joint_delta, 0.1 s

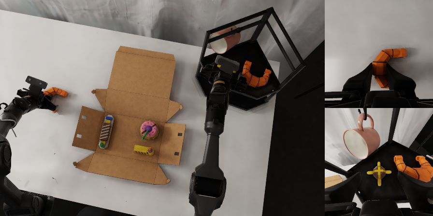R joints 6 122 -112 -15 35 21, 609 -295 201, 76 -12 -64, -16 -99 0, 99. L joints 16 111 -59 -44 17 68, 422 390 26, 51 -1 -86, -18 -98 -9, 36. Camera 122 -165 1272, 27 6 -96, 21 -98 0

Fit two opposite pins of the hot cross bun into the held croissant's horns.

R499519477504510496501 L500500500500500500464
